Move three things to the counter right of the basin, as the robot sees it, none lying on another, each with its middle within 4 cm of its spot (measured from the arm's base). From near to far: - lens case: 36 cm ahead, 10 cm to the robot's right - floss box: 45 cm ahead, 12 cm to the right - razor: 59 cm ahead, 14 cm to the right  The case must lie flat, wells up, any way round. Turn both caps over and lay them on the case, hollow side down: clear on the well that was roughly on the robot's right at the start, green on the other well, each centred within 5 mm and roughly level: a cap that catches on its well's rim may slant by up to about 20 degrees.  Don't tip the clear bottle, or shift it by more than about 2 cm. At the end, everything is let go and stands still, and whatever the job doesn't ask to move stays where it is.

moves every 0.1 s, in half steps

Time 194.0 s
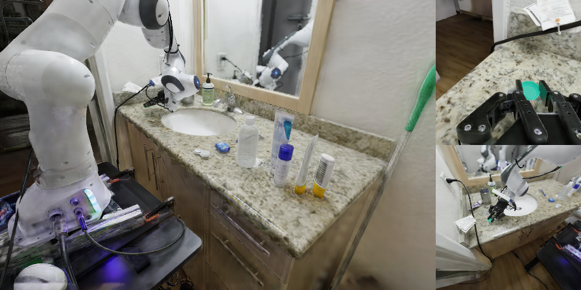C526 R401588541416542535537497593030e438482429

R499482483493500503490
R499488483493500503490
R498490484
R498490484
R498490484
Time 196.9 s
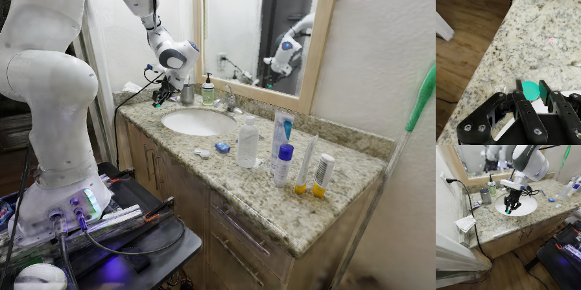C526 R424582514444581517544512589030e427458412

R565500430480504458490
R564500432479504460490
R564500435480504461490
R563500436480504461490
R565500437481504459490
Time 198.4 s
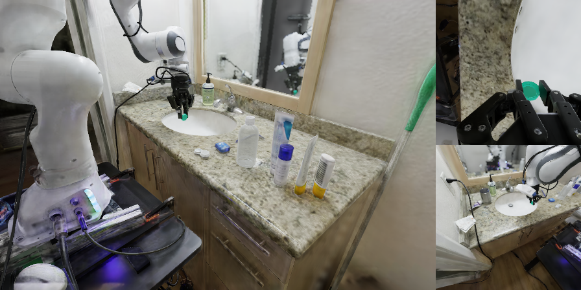C526 R464582473510596474562514577030e420449400

R582494470478500464490
R585496477476500463490
R588500483476500463490
R592502491475500462490
R595504498475500462490
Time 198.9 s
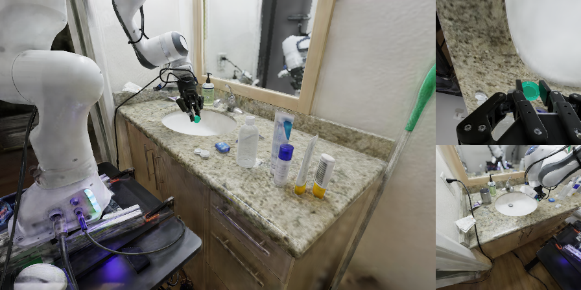C526 R480581463529587460567512573030e421451402

R600504501475500462490
R600504504475498462490
R600504504473498461490
R599504505473498461490
R599506505473498461490
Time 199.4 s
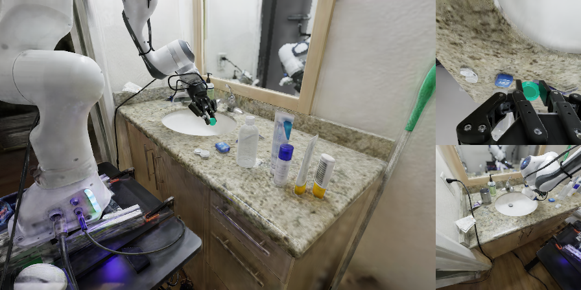C526 R497580456545571446571507570030e422456411

R601510506473498461490
R601516506473498461490
R594520509474498464490
R572518518479496470490
R557526526482496476490
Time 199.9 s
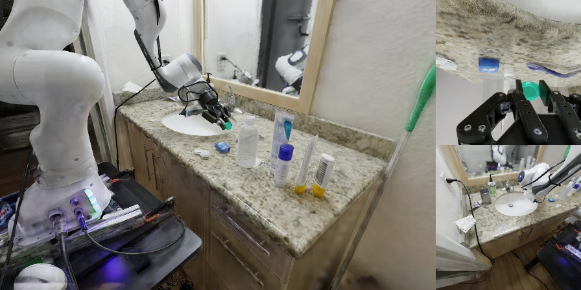C526 R512583450556553436575502567030e424465421

R547528531485494478490
R540528531486494481490
R535524530488494485490
R526524534492492490490
R519522536494492494490
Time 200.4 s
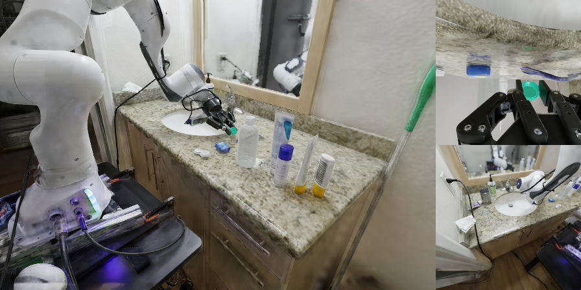C526 R517587448559545432575500566030e424472427

R514522538496492495490
R510522535496492495490
R510526535497492498490
R509528534497492498490
R507524536498492499490
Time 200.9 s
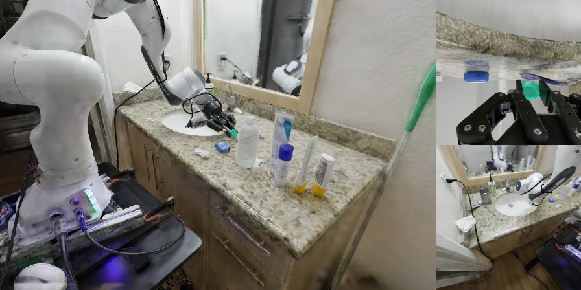C526 R517590448559543432575500566030e425474429

R507520536498492499490
R506516538498492499490
R506514538500492500490
R506514538500492500490
R506514535500492500490
R506514535500492500490
R506514535500492500490
R506514535500492500490
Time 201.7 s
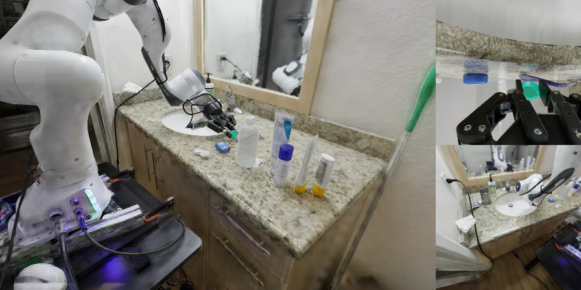C526 R517590449560542432575500566030e425475430

R506514535500492500490
R505514532497492501490
R504510524497494501490
R504506512
R504502505
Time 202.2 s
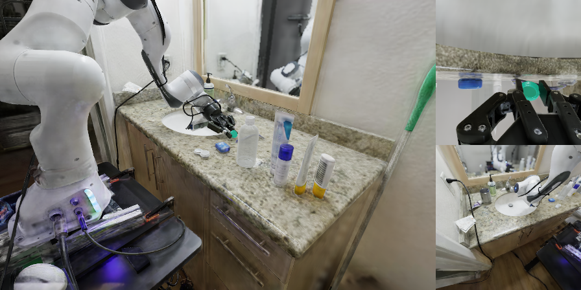C526 R518592453562542433574499568030e424478431

R505498503
R503498502
R503498502
R504498501
R503498499
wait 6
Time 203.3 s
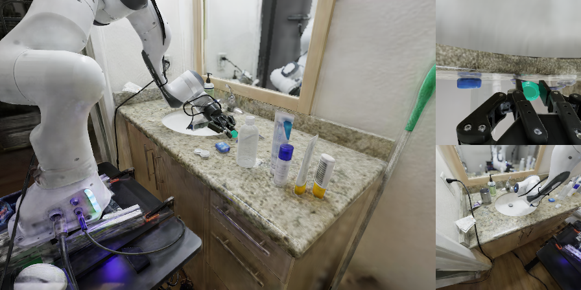C526 R518592453562542433573500568030e424478432

hold
hold
R501500503502498501530
R499500502502500501530
R500500500500500500530
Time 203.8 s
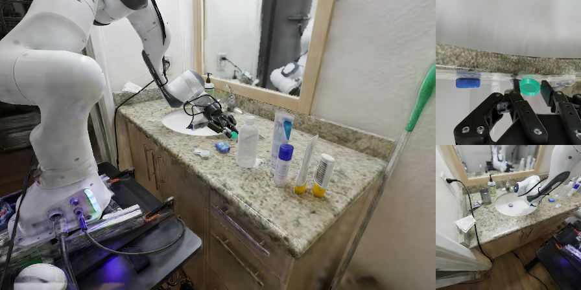C526 R518592453562542434573500568041e424478432

R498498499500500500522
R498498499500500500514
R498498499500500500505
hold
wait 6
R498498499512500510500
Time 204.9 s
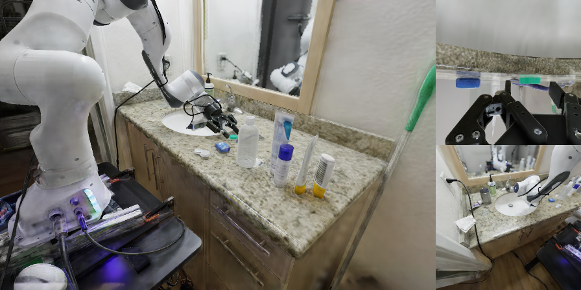C526 R518592453562542434573500569060e424477431

R498498499523500520500
R498498496532500531500
R493494488539504540500
R487494484543506545500
R479494484544506546500
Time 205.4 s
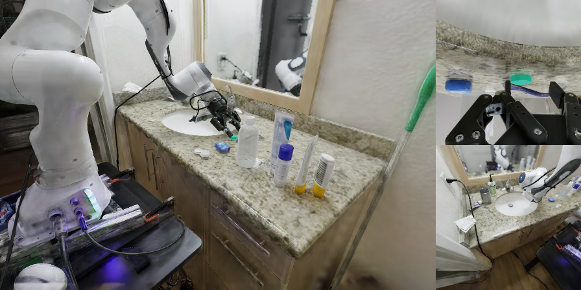C526 R521592455555562444572500570060e429470424

R473498487545504544500
R469502489544504543500
R468504491544504543500
R468506494544504543500
R472506496544504543500
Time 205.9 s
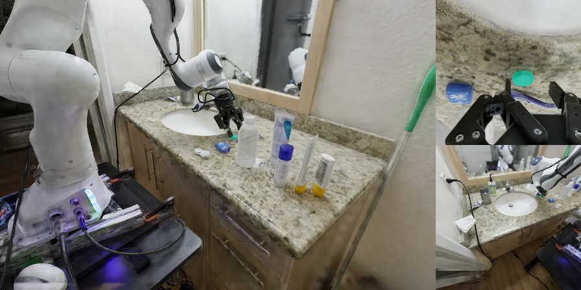C526 R521593454536586463572500569060e435461411

R474504495542504542500
R476502496542502542500
R477502499543502540500
R477502499543502540500
R478500500541504539500
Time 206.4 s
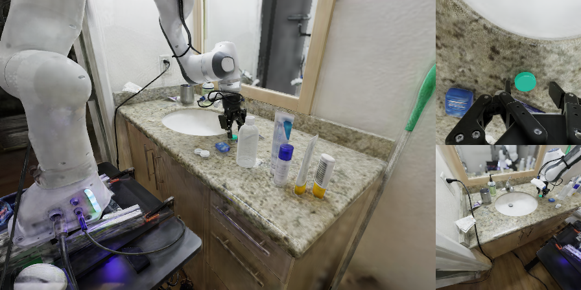C526 R519594454513598486572500569060e441457402

R480502501534504532500
R482504502527504525500
R481504504516504515500
R480502506511504509500
R480500506508504505500
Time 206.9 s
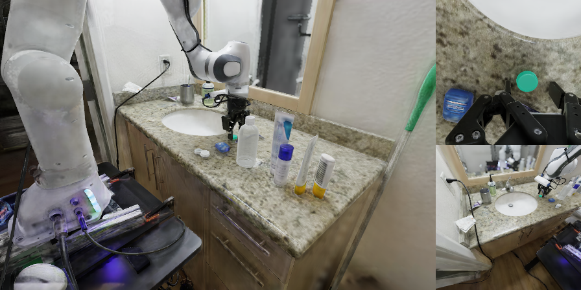C526 R519595454502600497572500570060e444457398

R482500505507504504500
R484500502507504504500
R486498500504504505500
R486498500504506505500
R486498500504506505500
R486498500504506505500
R486498500504506505500
R486498500504506505500
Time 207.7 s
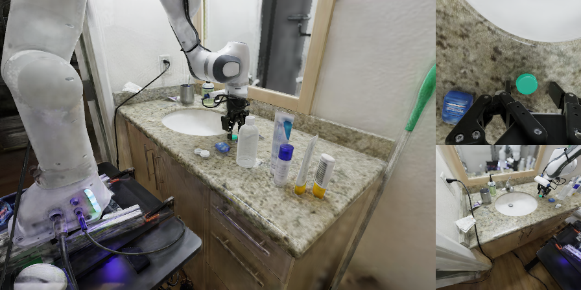C526 R519595454502600498571500570060e444457398

R486498500504506505500
R487498498504504505500
R491498496
R495496497
R497498498
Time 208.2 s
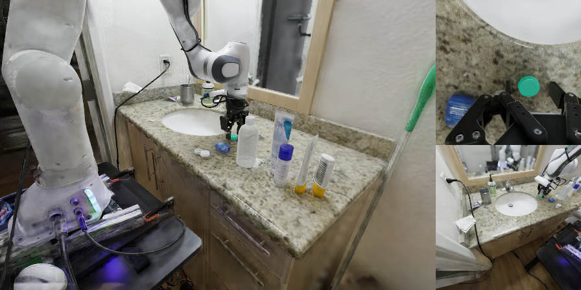C526 R517595454500600500573500569060e445456397

R497498498
R496498499
R496498499
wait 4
R498500499500500500460
R499500497500500500460
R499500497500500500460
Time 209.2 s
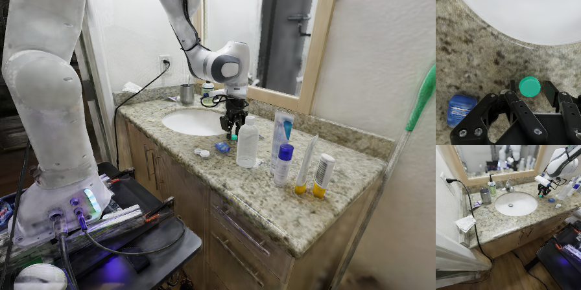C526 R517595454500600500573500569043e444456397

R500500500500500500460
R500500500500500500462
R502500501500500500470
R500500500500500500470
R500500500500500500470
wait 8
R500478500
R500454500
